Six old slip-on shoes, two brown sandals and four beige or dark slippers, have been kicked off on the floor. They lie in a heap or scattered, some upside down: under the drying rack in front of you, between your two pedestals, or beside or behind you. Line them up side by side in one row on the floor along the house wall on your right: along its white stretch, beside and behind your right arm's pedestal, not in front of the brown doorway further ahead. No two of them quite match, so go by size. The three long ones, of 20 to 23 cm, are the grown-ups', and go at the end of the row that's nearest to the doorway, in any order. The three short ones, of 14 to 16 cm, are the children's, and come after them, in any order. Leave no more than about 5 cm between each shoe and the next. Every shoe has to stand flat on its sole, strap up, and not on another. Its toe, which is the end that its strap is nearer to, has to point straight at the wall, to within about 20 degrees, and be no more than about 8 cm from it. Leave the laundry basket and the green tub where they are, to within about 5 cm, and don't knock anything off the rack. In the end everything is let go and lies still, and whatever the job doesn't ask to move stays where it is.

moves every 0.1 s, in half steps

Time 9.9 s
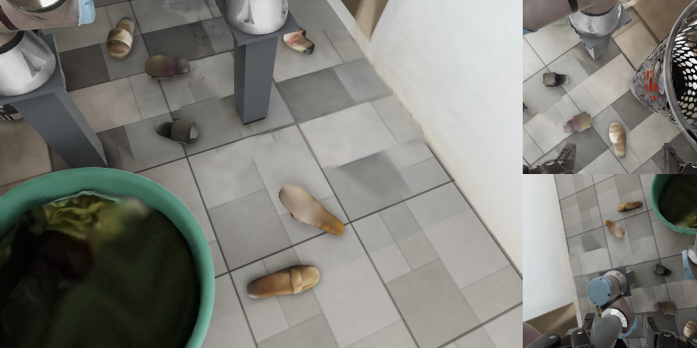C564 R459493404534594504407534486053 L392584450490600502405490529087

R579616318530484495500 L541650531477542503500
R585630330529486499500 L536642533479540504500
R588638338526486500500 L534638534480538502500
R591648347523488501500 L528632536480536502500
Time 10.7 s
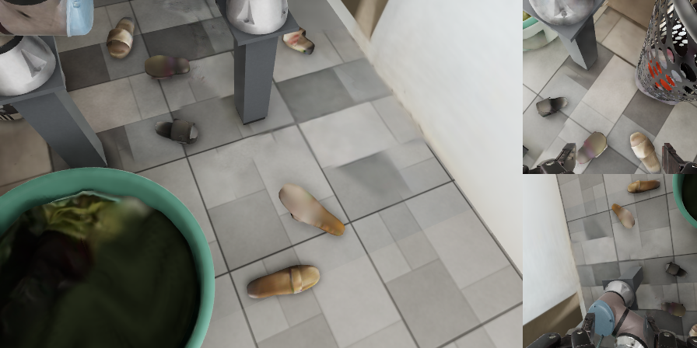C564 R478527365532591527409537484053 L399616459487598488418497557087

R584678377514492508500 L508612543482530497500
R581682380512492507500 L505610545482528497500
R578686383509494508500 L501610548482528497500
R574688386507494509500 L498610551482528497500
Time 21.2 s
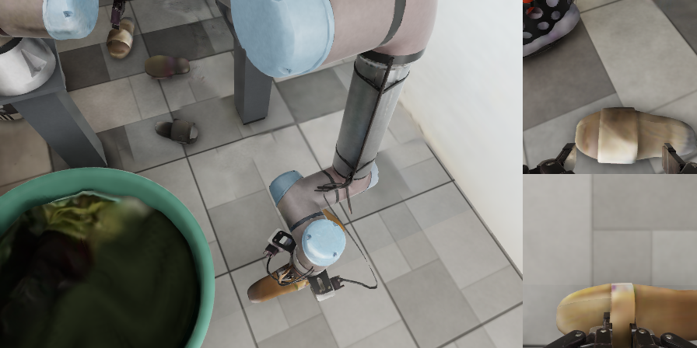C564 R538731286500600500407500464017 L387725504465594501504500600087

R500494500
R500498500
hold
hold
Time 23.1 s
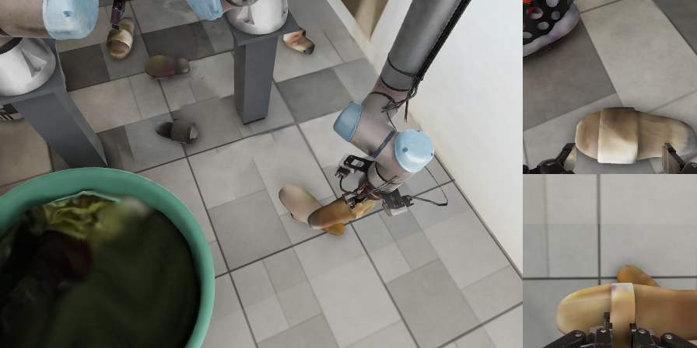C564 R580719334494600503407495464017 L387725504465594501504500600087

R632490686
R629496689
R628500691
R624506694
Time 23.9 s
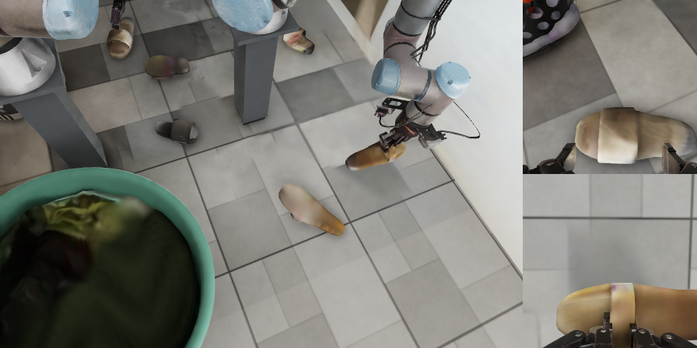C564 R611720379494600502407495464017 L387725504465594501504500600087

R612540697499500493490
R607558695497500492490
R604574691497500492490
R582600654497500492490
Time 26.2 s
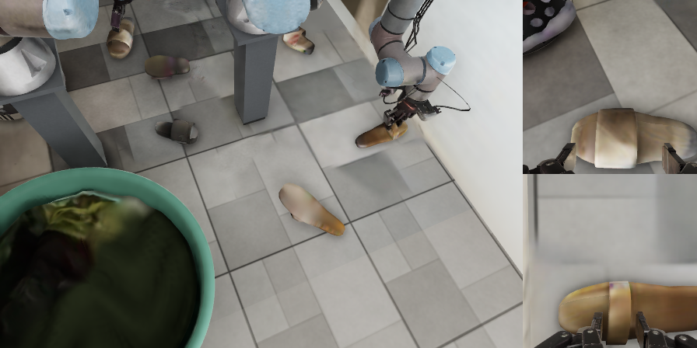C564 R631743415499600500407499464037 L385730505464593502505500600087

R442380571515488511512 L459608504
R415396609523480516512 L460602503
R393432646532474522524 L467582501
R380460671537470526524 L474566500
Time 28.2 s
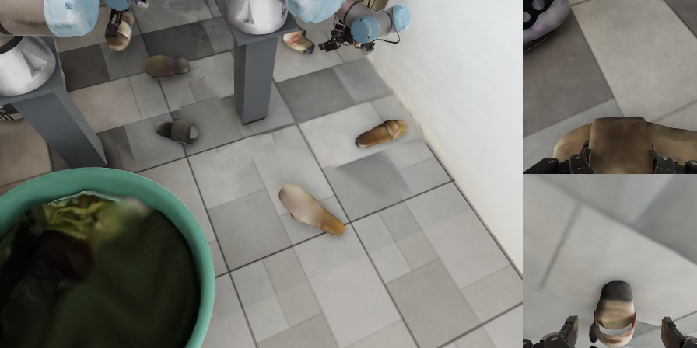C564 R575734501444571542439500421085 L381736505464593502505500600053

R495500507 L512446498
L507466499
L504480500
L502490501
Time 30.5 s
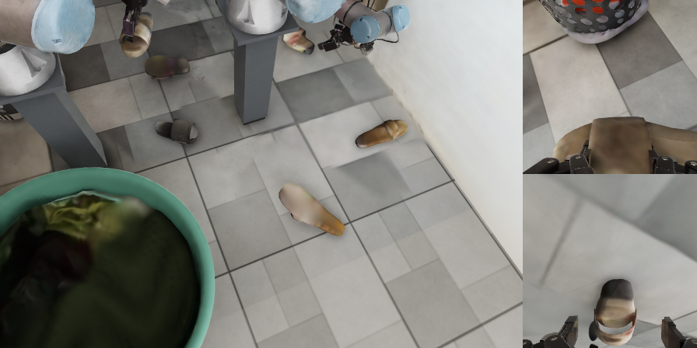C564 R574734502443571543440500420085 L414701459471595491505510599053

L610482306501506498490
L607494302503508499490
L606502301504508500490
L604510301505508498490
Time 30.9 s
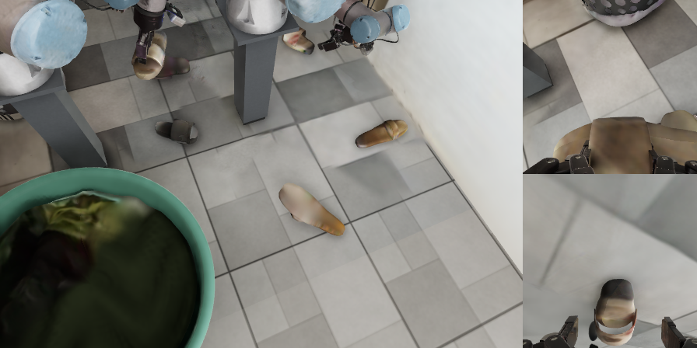C564 R574734502443571543440500420085 L427699435471595493508509599053

L602518300505510498490
L598526298505510498490
L598534298505510498490
L600542299507510499490
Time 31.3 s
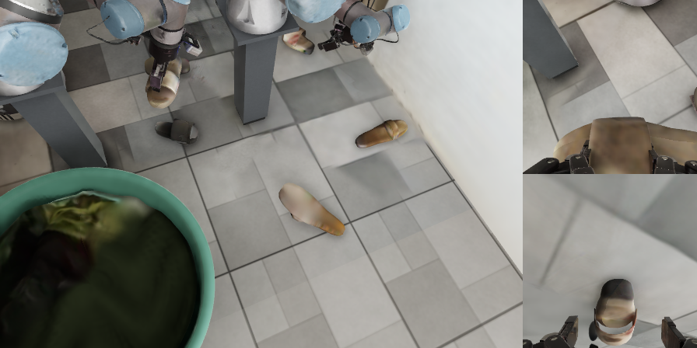C564 R574734502443571543440500420085 L440702412472596497512507599053

L601548302507510499490
L606556306509510499490
L609560309508510501490
L613568315507510503490
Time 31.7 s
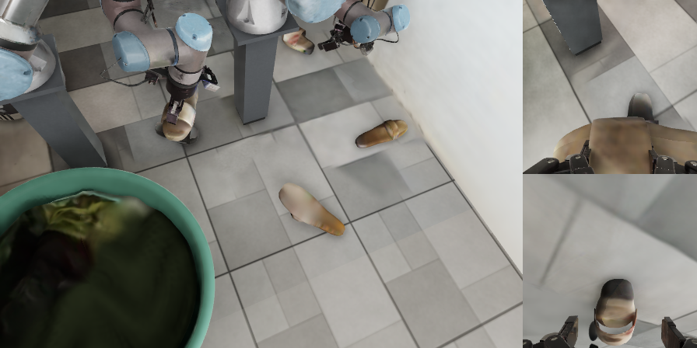C564 R574734502443571543440500420085 L451707392472596501516503599053

L616572319507508503490
L621580326508508506490
L624586331508506508490
L630598342507506509490
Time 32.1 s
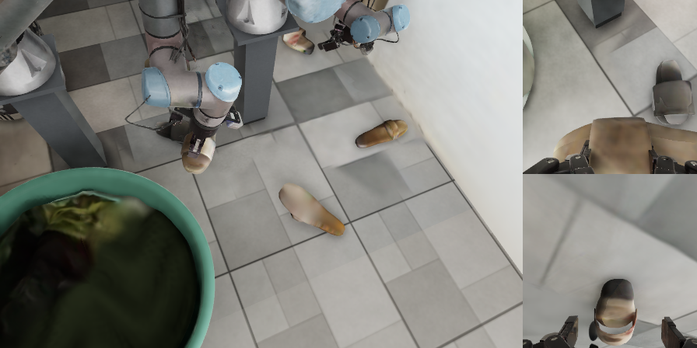C564 R574734502443571543440500420085 L468717368470595506519500598053

L632608352505504513490
L609624385503502512490
L584636414502500512490
L554628445501500507490
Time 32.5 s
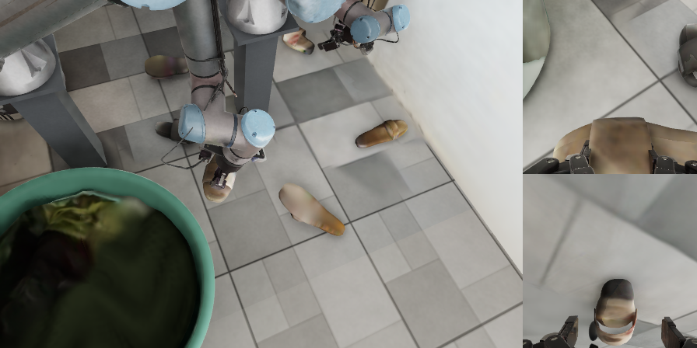C564 R574734502443571543440500420085 L481729355466594508521499598053

L528616469
L513592484
L504572491
L500550496499500502520
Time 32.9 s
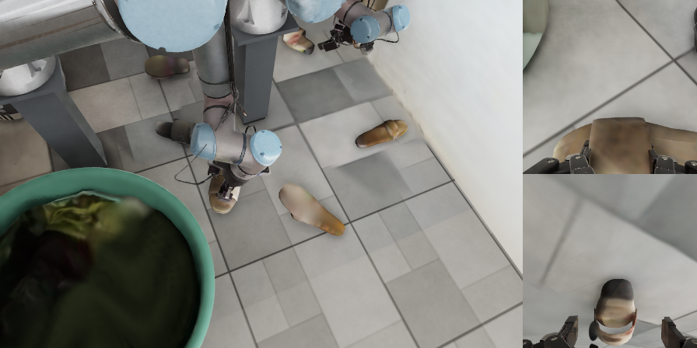C564 R574734502443571543440500420085 L485743351465593508521499598053

L499534497498500499520
L498522499498500499520
L498512499498500499520
L498508499500500500519
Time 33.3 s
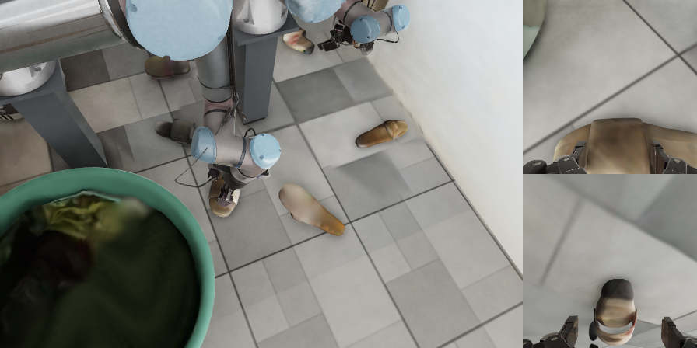C564 R574734502443571543440500420085 L485745351465593508521499598071

L498506499
L498504499
hold
hold
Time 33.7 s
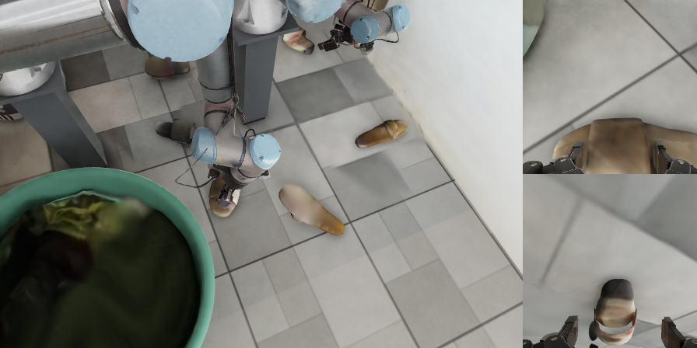C564 R574734502443571543440500420085 L485746351465593508521499598073

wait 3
R485520509500502500500 L507478499
R470538520 L514458497
R448564535 L507422505500500496500
R430584547 L499390513501498492500
R430584547 L457398551499494487500
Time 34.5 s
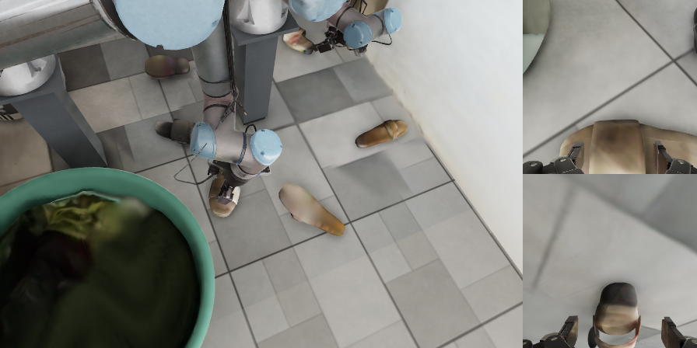C564 R569740506444571543439500421085 L485739351466594508520499598073

R436580544 L418416587499490482500
R448564537 L390442623495486481507
R458550528 L373462646493482482507
R470540520 L369472662489478485511
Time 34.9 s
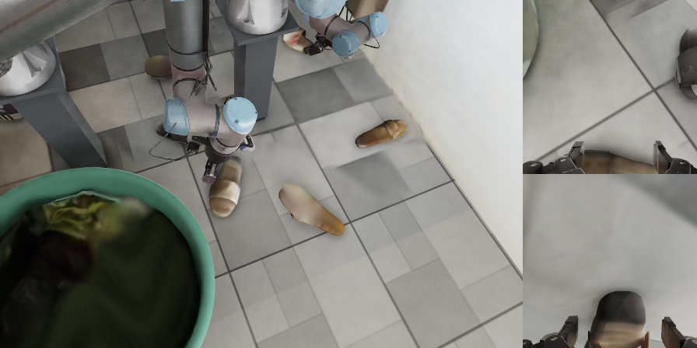C564 R563748511444571543439500421085 L473731364472596505515499599075

R477532512 L367480670488476486511
R486522507 L373484677488474488510
R490512502 L376488680487474490507
R495504502500502500460 L386490687489474491505
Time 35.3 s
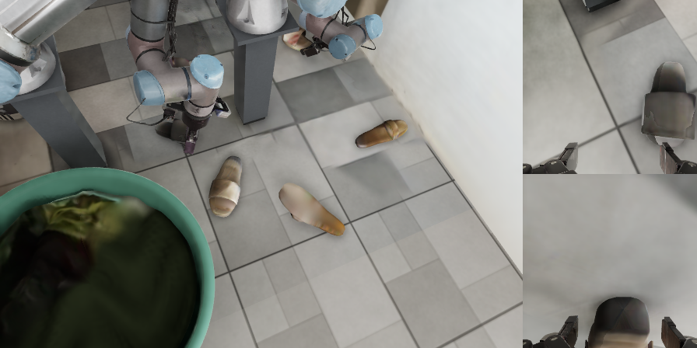C564 R561751512444571543439500421085 L458729386477597498505504600085

R496498500500502500460 L393492691488474493500
R496494498500502500460 L405496699490474493500
R496490498 L412500704490474493500
R496490498499500502460 L426504710493476497500
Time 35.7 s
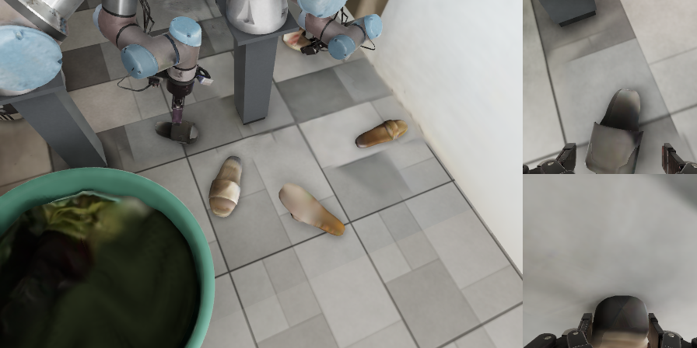C564 R561751512444571544439500421055 L447729409480598491494508599087

R498488499499500502460 L438508715496480500500
R506468492499500502460 L459508719500484506500
R513450484500500500460 L479504725502486512500
R520426474500500500460 L497500727504490517500
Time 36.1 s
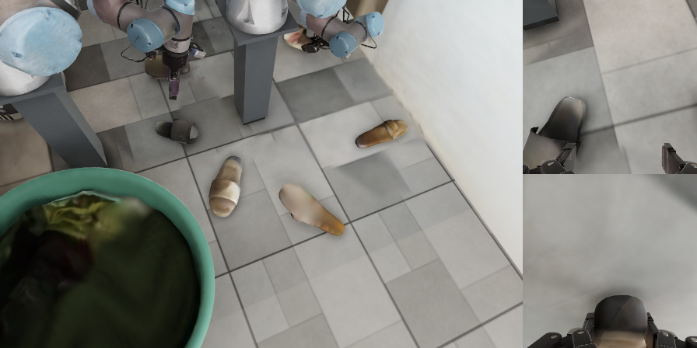C564 R561748512444571543439500421051 L442730432480597488487509599087

R524408469 L515494728506492522500
R523416471 L524486714508494527500
R519426475 L533480699510496528500
R512450481 L532478666509498525500
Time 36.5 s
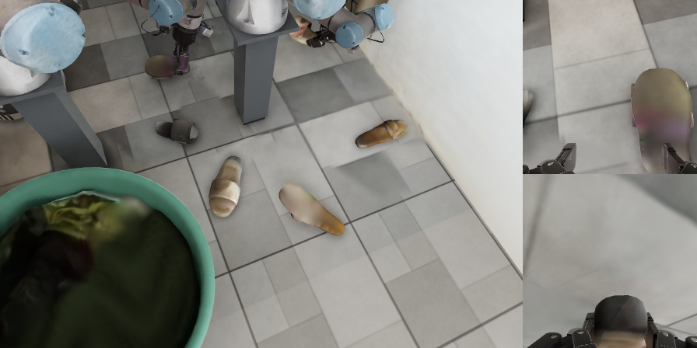C564 R564737508444571543439500421051 L444730461469595490483505598087

R507468488 L530478634508498523500
R503484493 L523484590505500515500
R502492496 L515488556502500510500
R501496498 L509494530
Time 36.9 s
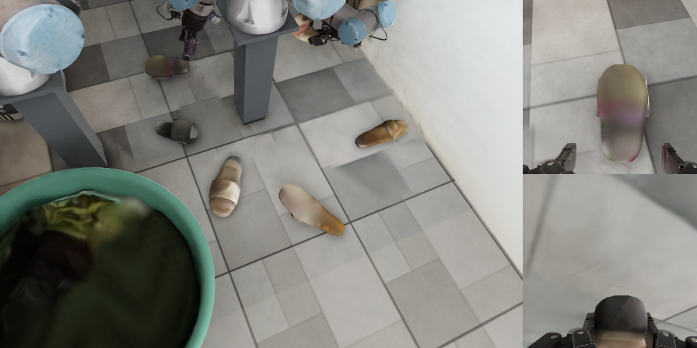C564 R565735507444571543439500421051 L447727473462592492482501598087

L503498514
L501500507
hold
hold
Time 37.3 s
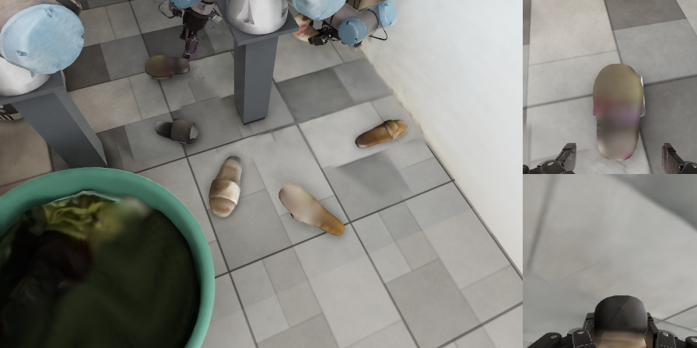C564 R565734507444571543439500421051 L447727475462592492482501598087

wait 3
R518496477497510501490
R537492453496522500490
R569482410494542500490
R594476375493558501490
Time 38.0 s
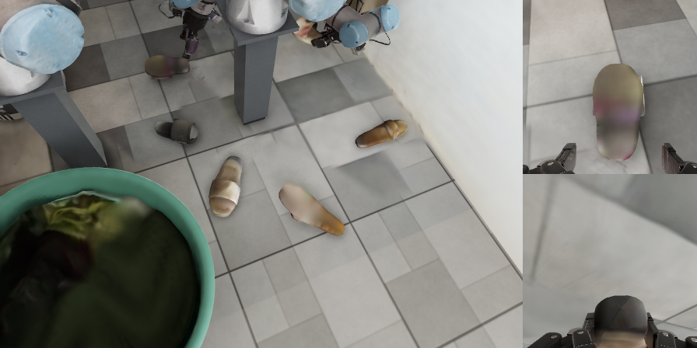C564 R569734502448571547432499426051 L447727475461592492482501598087

R612470348493572501490
R622468330493580501490
R626468319494584500490
R625470312494588500490
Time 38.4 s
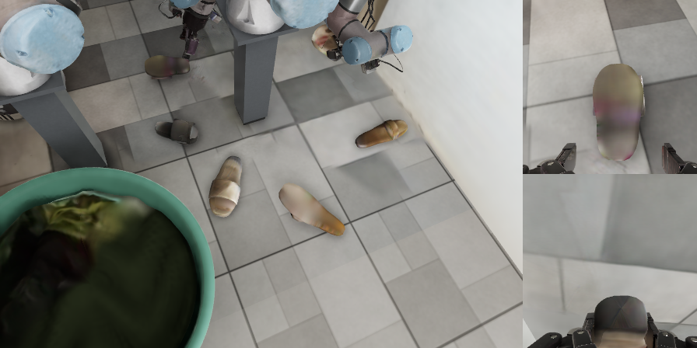C564 R583730482464573559413497451051 L447727475462592492482501598087

R624472309496588498490
R621472306496590498490
R618474302499590497490
R615474299499590497490
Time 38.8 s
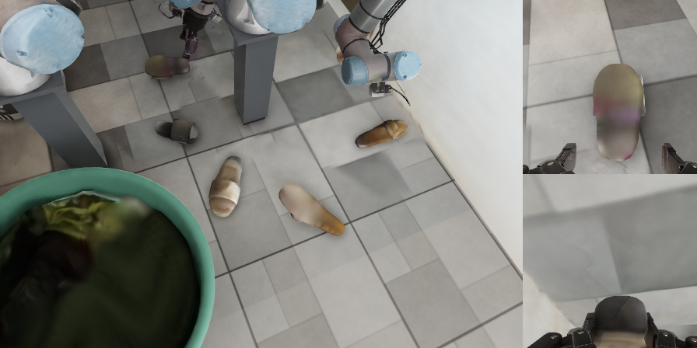C564 R598727460488574567401497486051 L447727475462592492482501598087

R612476296499590497490
R611476295500588496490
R610478292500588496490
R606480291500588496490
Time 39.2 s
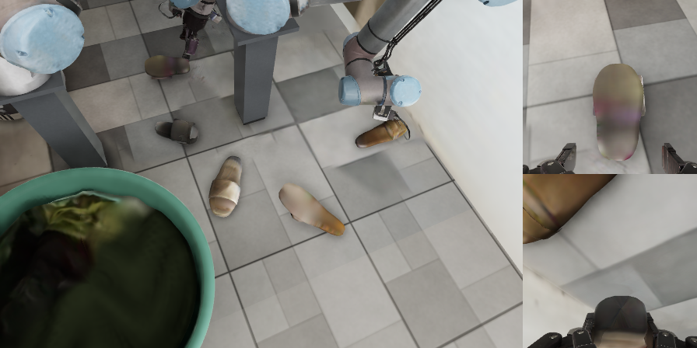C564 R610724438511574566402498519051 L447727475462592492482501598087

R603486287500586496490
R599490286502586496490
R594498283502586496490
R590508282502586496490
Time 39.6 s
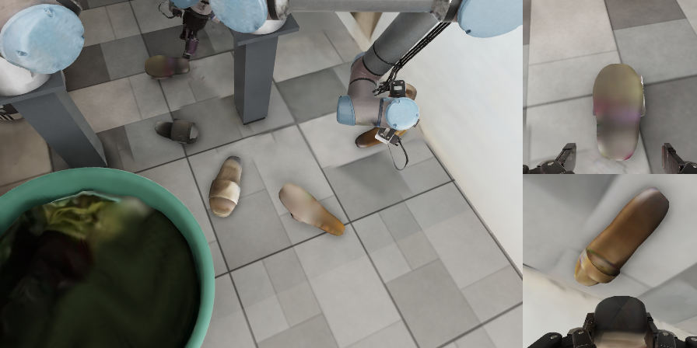C564 R623723413535574558415499553051 L447727475462592492482501598087

R586522282503584499490
R581532282503584499490
R581552289503582499490
R580570295503580499490
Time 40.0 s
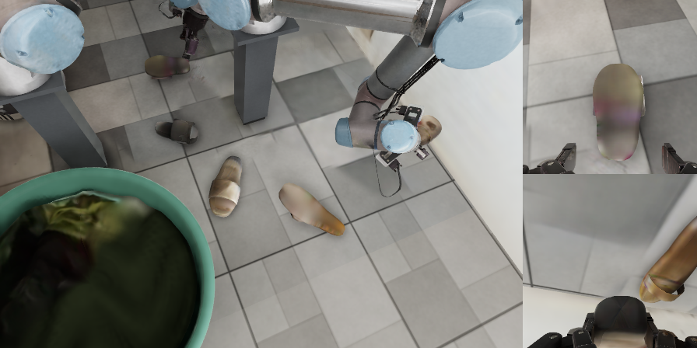C564 R634725387554573543438499579051 L447727475462592492482501598087

R567598335503564499490
R554620373503550499490
R534620419501532498490
R519612454501520498490
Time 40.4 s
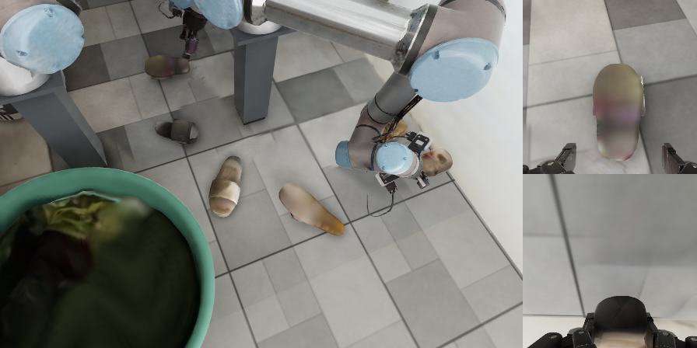C564 R642739367563572527462499592051 L447727475462592492482501598087

R510590476501510498490
R504570491
R500548496500502500520
R499532497500502500520
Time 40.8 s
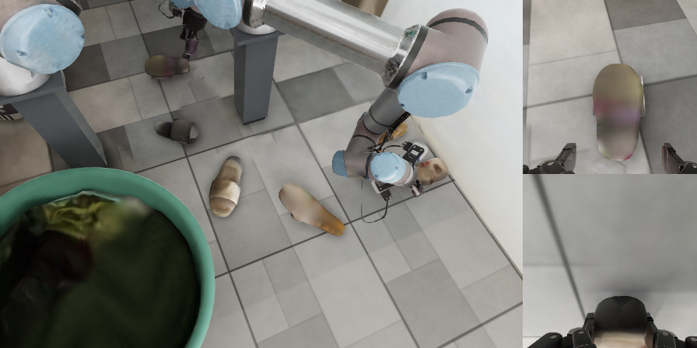C564 R643748365565572525464499593051 L447727475462592492482501598087

R498520499500500500520
R498512499500500500520
R500508500500500500519
R499506502
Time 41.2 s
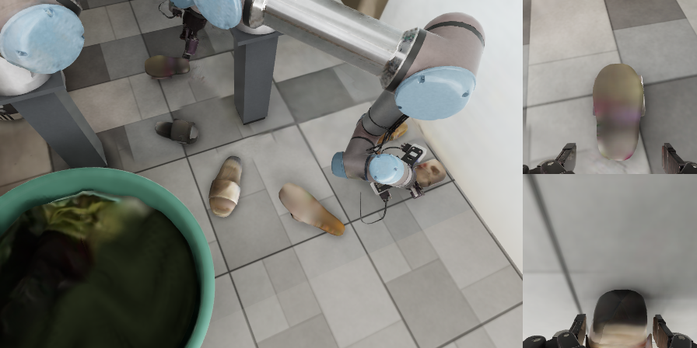C564 R643749365565572525465499594071 L447727475462592492482501598087

R499504502
R499504502
hold
hold
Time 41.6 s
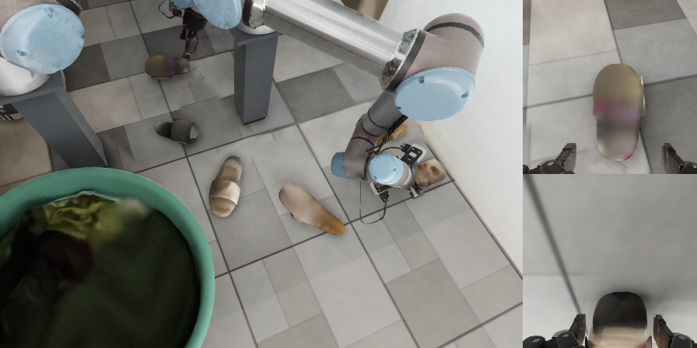C564 R643750365565572525465499594071 L447727475462592492482501598087

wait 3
R487484495 L488522497508500497500
R472468488 L476544494517500496500
R438440487499494508500 L462578493517500496500
R409412483498488514500 L451606492514502497500
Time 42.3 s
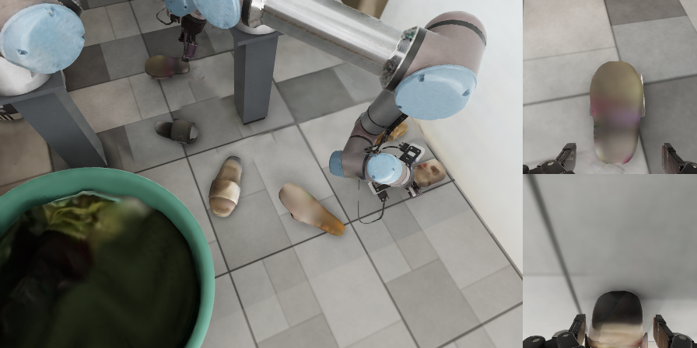C564 R641748365564572525464499593071 L446730475463593496482497598087

R385416506496468535500 L453606493510502498500
R368424529494452554500 L457602495
R362440550495438569508 L467582497
R357452566493428578508 L473566497
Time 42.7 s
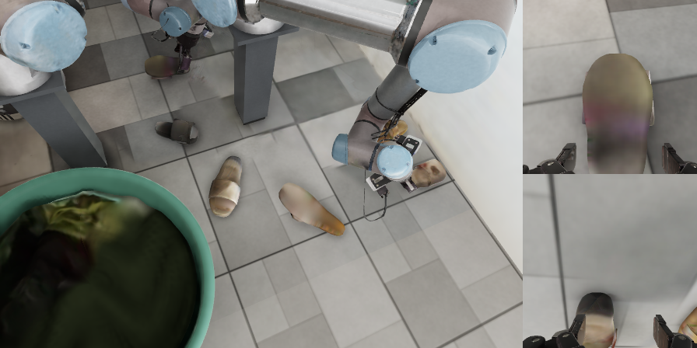C564 R627739365548582531453494588071 L440743474464593500483494598087

R357456576494424582512 L481550499
R355458580495420585512 L486540498
R358454579496418585510 L492526499
R359450577496418585508 L494516498
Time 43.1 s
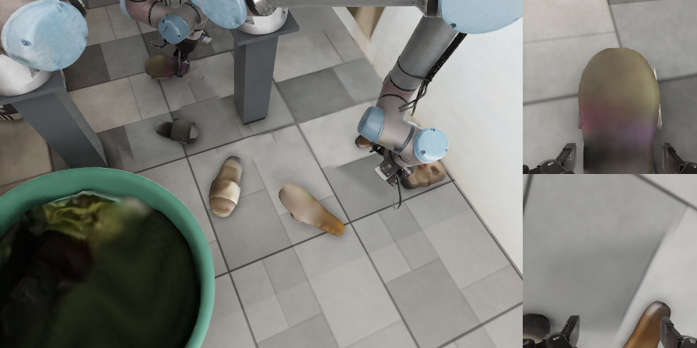C564 R609735376500593538431473567083 L438749474464593500483493598087

R362444574499418584505 L496506498500500500460
R363440572499418584500 L496498498500500500460
R367434568499418584500 L498494499500500500460
R371430565501418585500 L498492499
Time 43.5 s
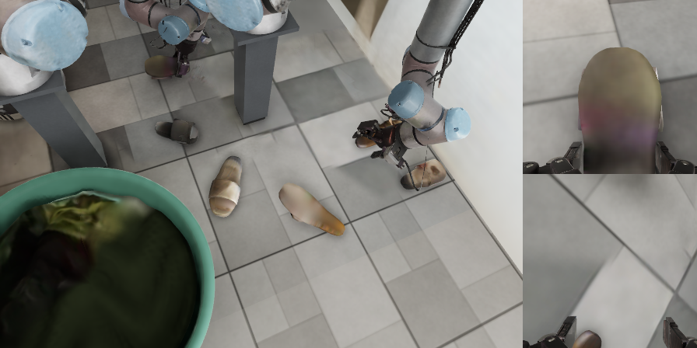C564 R594729384461586531426450546087 L438749474464593500483493598077

R375426560501418585500 L500488500500500500460
R378422557501418585500 L499486502500500500460
R382418554503418586500 L500466500500500500460
R382418552502420588500 L500446500500500500460
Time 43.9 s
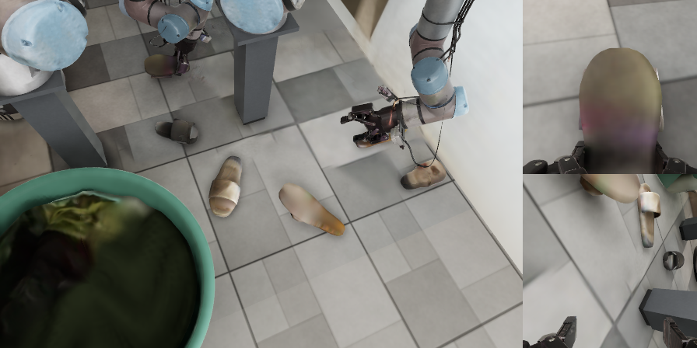C564 R577720393422562509440422519087 L438747474464593500483493598068

R388416548502420588500 L500420500
R392414545501422590500 L500402500
R397412543501422590500 L500408500
R402412541500424591500 L500420500
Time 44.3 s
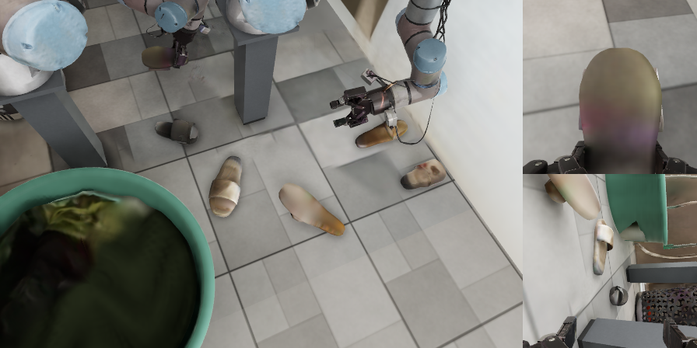C564 R563710399407530480469405502087 L438737474464593500483493598068

R414416535498430586500 L500444500
R423422533498436582500 L500466500
R440434524497448568500 L500480500
R453446519498458556500 L500490500
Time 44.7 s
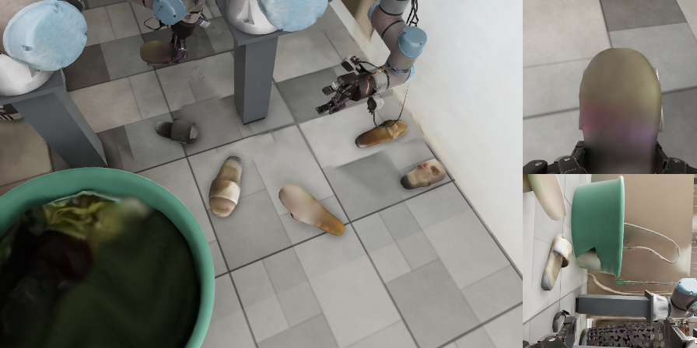C564 R553701403411498455502400499087 L438732474464593500483493598068

R469462511499472539500 L500494500
R480476507499482523500
R488486502499490513500
R494492500500496506500
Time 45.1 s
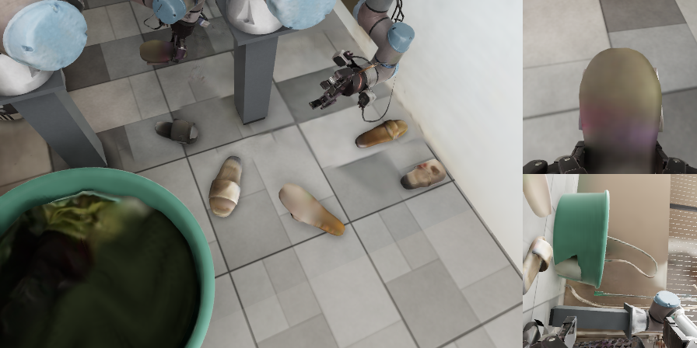C564 R550698404416488447515401500087 L438731474464593500483493598068

R496496498
hold
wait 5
L504494471501496492490
L509488443504494484490
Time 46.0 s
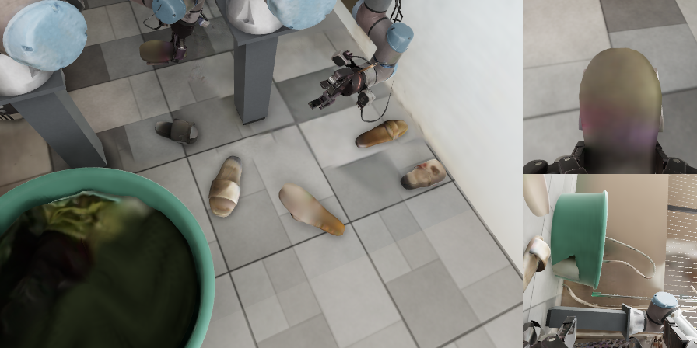C564 R550697404417486446516401500087 L438731473464593500482493598068

L518472395511492470490
L528458356515488461490
L545446328519488456490
L558436312521488457490
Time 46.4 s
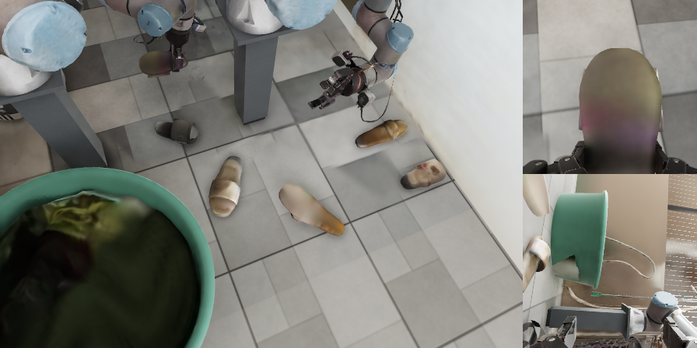C564 R550697404417486446516401500087 L440728460476597503478492597068

L573430307522490459490
L585428308524492464490
L595428310525494467490
L603430313525494467490
